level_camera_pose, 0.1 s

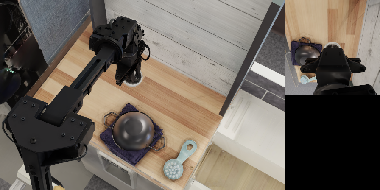R -23 761 392, 4 100 -1, 51 -2 86, 11. Camera 849, 0 91 41, 100 0 0
R494690348504600499551498586011

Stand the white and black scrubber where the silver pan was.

R502692343503600499552499585004
